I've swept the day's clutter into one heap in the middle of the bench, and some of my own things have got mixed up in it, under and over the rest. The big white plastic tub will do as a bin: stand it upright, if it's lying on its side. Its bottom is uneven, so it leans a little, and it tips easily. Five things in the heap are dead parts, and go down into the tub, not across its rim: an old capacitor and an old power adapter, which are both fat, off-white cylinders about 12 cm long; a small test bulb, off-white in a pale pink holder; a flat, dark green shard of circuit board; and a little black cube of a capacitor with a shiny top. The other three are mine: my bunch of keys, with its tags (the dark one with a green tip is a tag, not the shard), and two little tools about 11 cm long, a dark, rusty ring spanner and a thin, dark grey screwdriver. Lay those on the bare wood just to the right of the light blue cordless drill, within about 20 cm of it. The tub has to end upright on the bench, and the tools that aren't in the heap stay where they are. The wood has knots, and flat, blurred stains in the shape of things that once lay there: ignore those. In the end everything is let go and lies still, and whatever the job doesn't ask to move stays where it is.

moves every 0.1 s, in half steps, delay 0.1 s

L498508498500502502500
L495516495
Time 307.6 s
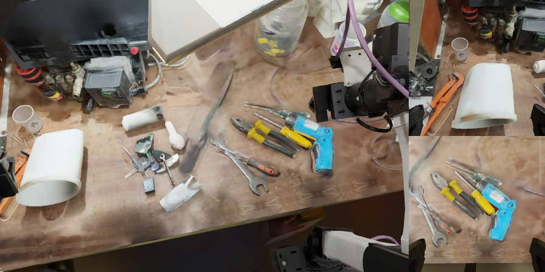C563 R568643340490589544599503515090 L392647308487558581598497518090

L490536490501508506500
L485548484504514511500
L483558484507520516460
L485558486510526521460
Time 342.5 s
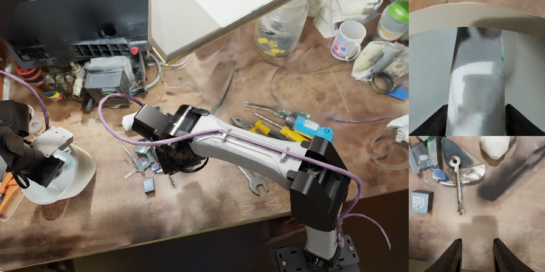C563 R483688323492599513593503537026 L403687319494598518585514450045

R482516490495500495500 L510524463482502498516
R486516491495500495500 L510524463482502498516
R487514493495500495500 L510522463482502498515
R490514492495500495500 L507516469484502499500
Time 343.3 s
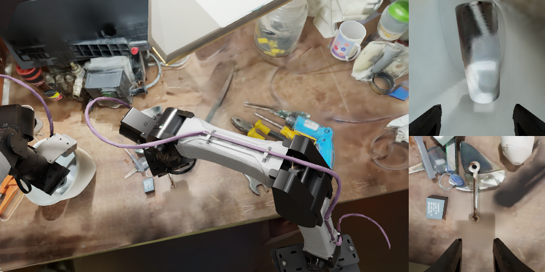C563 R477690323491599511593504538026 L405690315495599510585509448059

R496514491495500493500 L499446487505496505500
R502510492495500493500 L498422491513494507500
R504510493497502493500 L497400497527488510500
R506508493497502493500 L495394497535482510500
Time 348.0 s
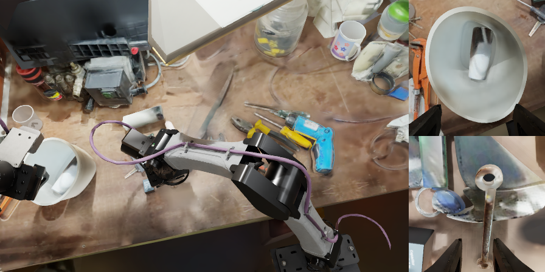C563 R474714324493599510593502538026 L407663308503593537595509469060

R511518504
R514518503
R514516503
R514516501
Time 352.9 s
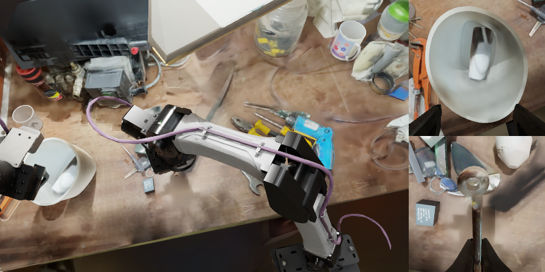C563 R480695325496600508593500538006 L406663308503593537595509469060

R565482510
R577468511499500504495
R579458511500498508495
R575458512502496509495
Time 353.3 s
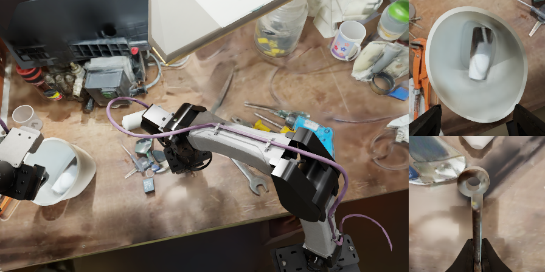C563 R494696326500600504593498536006 L406663308503593537595509469060

R576466510502496509495
R576474508501494506495
R578476509501494506495
R577476511501494506495
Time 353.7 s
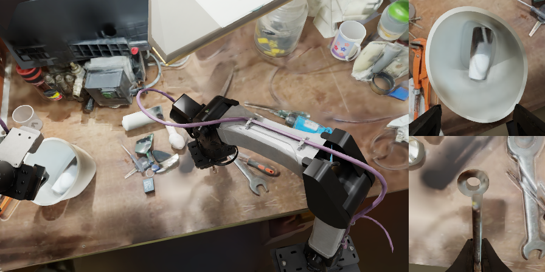C563 R508694328501600502594499535006 L406663308503593537595509469060

R577476511503494507495
R578476509503494505495
R578478509503494505495
R580480509501494504495
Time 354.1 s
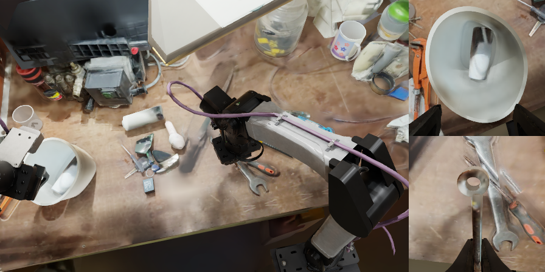C563 R523693329501600501594499535006 L406663308503593537595509469060

R582482508500492502495
R583484504500492502495 L505500503
R584484500500490502495 L509500506
R584484498498490502495 L523498515498496500500
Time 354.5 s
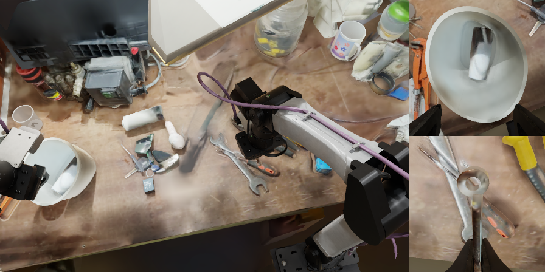C563 R537693332501600500594499534006 L407663308503593537595509469060

R584482498498490502495 L536496524498492498500
R584484500498490502495 L550490535497486497500
R585486496498490500495 L556484545498480498500
R583486495498490500495 L562482552497476497500
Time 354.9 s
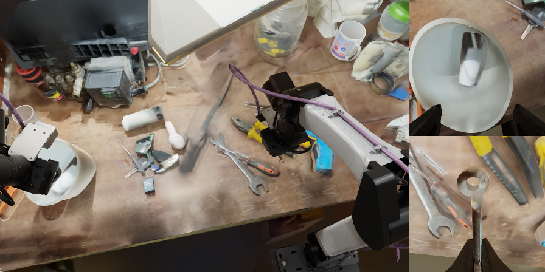C563 R552692333502600498594499533006 L415664313504594534595508469060

R583488495498490500495 L563486550495474497500
R583488495498490500495 L561492550491472496509
R585488496496490499495 L557496547489472496509
R585488496496490499495 L556508545487472493505
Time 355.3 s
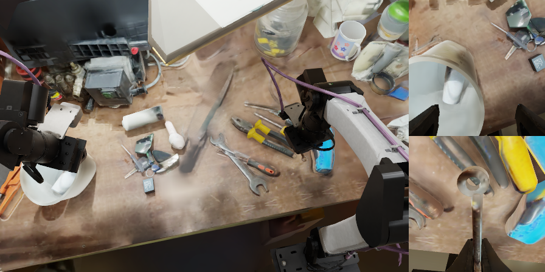C563 R567692334502600496595499533006 L427663323503595530597505475068

R584490498496488499495 L554518544488472491500
R583490504497488497495 L548534541486474489500
R584492508497488497495 L546542541488474489500
R584494510497490497495 L542550542489476485500
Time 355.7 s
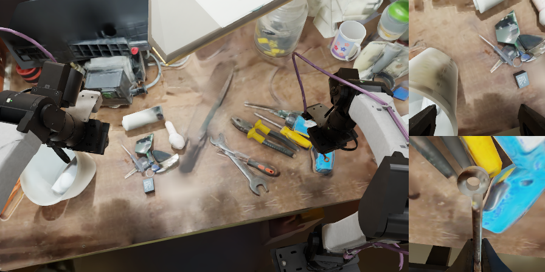C563 R581693334502600493594500533006 L435669330504597523599500486068

R586496510497490497495 L545552547491478484500
R586502510497490497495 L545550549494480482500
R584508510497490497495 L545548549496482481500
R579520511495490495495 L540540541498484481500
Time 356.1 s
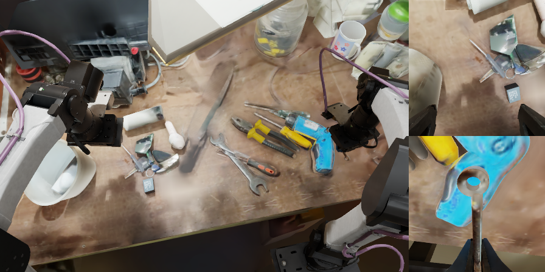C563 R595695335502599490594501533006 L441680335507598517600493495068

R575530514497490495495 L537534537498486483500
R566544516497492495495 L532526532499488485500
R562554517499492494495 L531524529499488487500
R547560518499494494495 L527520524501490488500
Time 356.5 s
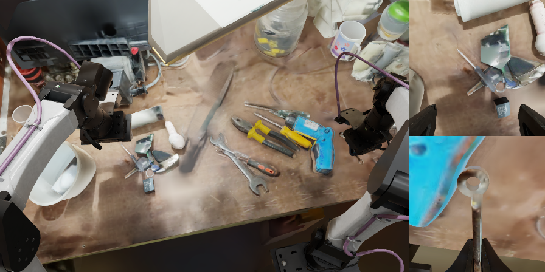C563 R606703335503599485594503534006 L444686339512598516599488502068

R537566518501494494495 L526516522500492490500
R522564511501496496495 L522512519500494490500
R513560507 L519512516498494491500
R509540506 L517512514499496494500
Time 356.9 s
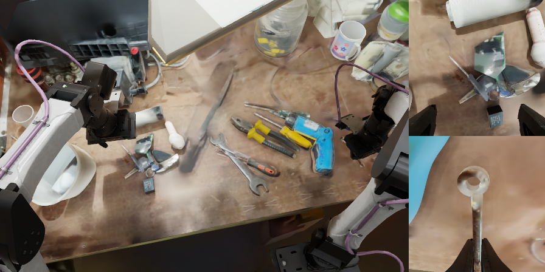C563 R609714336504599484593502536006 L446689342515598516599484505068

R507524508 L517508514499496494500
R505510505 L515508514499496494500
R503504503 L516510512499496494500
R502504498 L516510512499496494500
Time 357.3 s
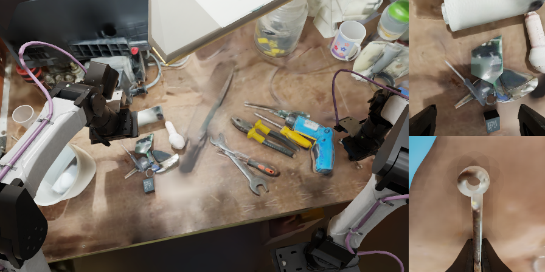C563 R610716337505599486593500536006 L447691343516597515598483507068

R501502496 L516510512499496494500
R499502496498498500514 L514508509497496495500
R499502494498498500514 L513506505
R499502494498500500511 L511502504
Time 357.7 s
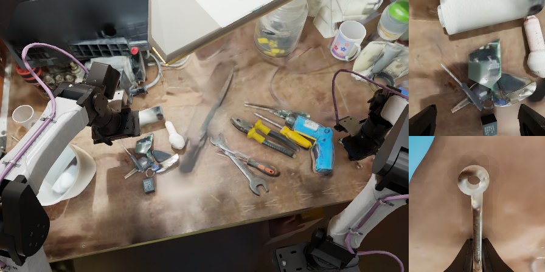C563 R610716337506599486593500537018 L448692344517597515598481508068

L510498502
L510496502
L510498502
L509500498
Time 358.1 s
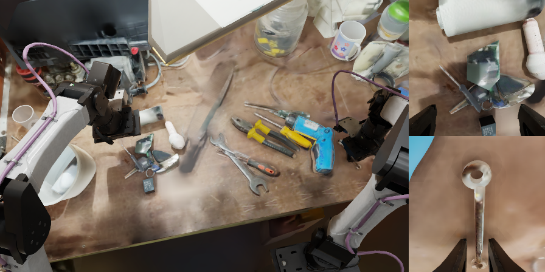C563 R610717337506599486593500537018 L449692345518597516598481508068

L505502495
R500490498 L501502494
R500482498
R500452498
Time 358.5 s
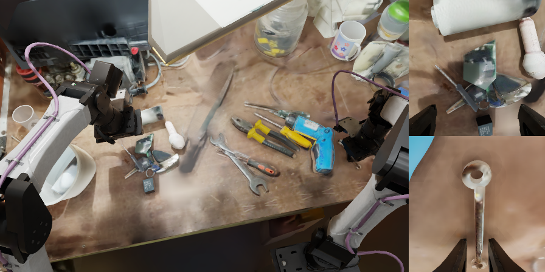C563 R610717337506599486593500537018 L450692344518597515598480509068

R500422498
R501416504
R504402509507500497500
R499406504
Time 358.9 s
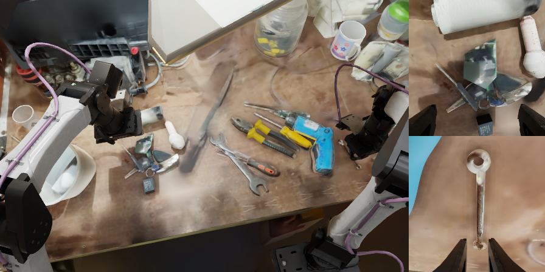C563 R611709337506599485593500537018 L449692344518597515598480509068

R496412499
R496420499
R497428497
R497446497
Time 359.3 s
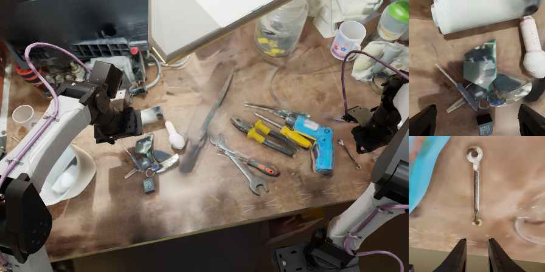C563 R611700337506599485593500537018 L449692344518597515598480509068

R496450499
R498452500
R499448504
R501448506507500497500
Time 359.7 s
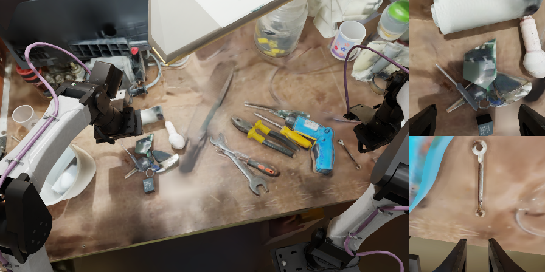C563 R610697336505598483593502537018 L449692344518597515598480509068

R501448506507500497500
R499450504506500499500
R499452504506500499500
R499458504506500499500
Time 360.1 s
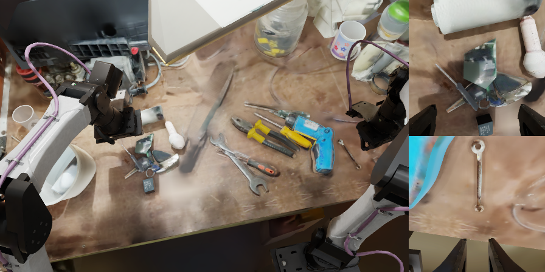C563 R610694336505598483593502537018 L449692344518597515598480509068

R499464504507500497500
R499468504507500497500
R499468506509500498500
R499468506509500498500
